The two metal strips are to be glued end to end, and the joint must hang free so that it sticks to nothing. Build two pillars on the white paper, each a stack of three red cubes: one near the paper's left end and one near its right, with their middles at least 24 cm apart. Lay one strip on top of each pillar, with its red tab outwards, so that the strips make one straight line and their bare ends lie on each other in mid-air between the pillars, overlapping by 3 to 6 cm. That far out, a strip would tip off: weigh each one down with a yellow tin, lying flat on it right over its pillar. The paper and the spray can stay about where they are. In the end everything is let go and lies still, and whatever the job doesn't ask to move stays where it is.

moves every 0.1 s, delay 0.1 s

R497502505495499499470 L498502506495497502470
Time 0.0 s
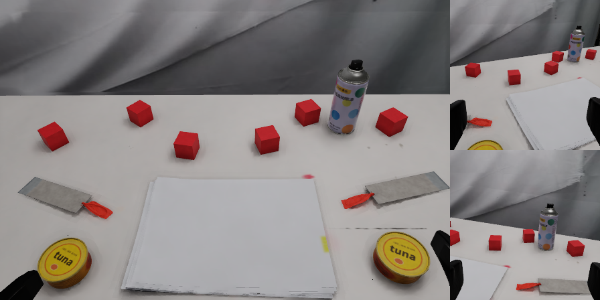C543 R560569297478510597598498522100 L442570292542516589590497458100

R495504510490498498470 L495504512489494503470
R491505517483498497483 L492505520482490505483
R488504522479497497500 L490503525478488505500
R486505525477497496500 L489504529476486505500
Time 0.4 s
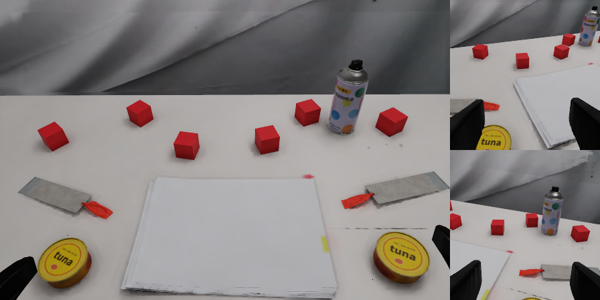C543 R559572300477525594597499524071 L440573296535531588593497465070

R485508526475496496500 L488506531474486506500
R482513531474496496500 L485510536474484505500
R479516536474496496500 L483511540474483504500
R475518544475496495500 L481513546475481502500
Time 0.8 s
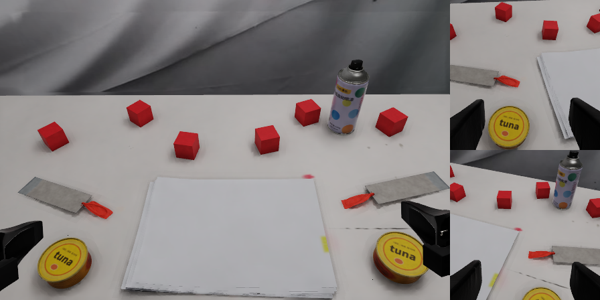C543 R554574309475551582596502528070 L436575306517559579598495482070

R473520549475496494500 L480514550476480502500
R471521553478497494500 L477517557477478501500
R470523555479498494500 L475518561479477501500
R470523556483499494500 L472520567481476500500
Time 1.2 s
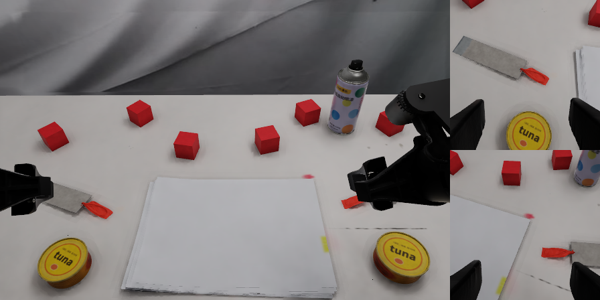C543 R545581326476574563595505531070 L430581324499580561600496506070

R470522556485499494500 L471520570484475500500
R470523556488500495500 L470522572488475500500
R470523556490500495500 L469522572490476501500
R470523555492501495500 L469522572494476501500
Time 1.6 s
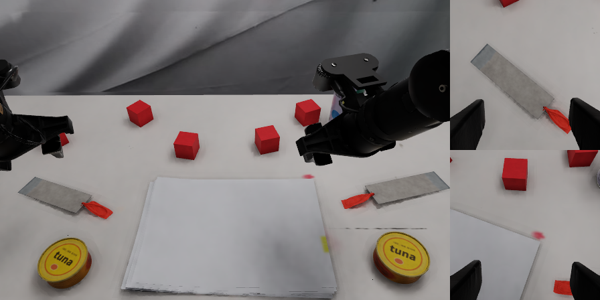C543 R534588346480584550595505531070 L421588348485589543594500533070

R470523555494502495500 L469522572497477501500
R471522555496503496500 L469521571500477501500
R471522556498503496500 L469521571503477501500
R477518545499503497500 L474517557504481501500
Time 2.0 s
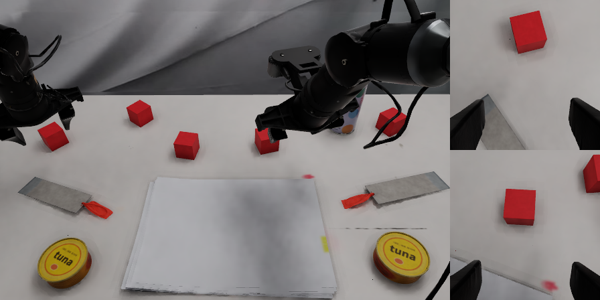C543 R524595366484588545596502528070 L411596373475590535583502556070

R483515534500502498500 L479513544504484501500
R491509518 L487506523502491501500
R496504508 L493502510501495500500
R499501502 L497500502
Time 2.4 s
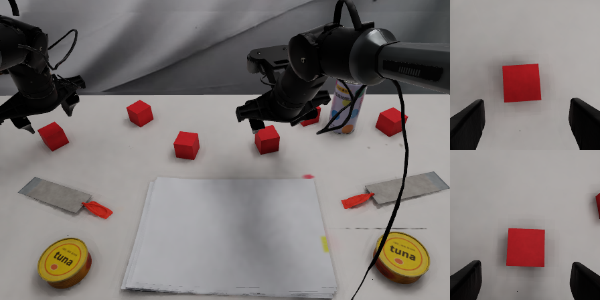C543 R519600376487588545596501526070 L406601387469589534574500567070

L497499501
L498499500
L498499500
hold
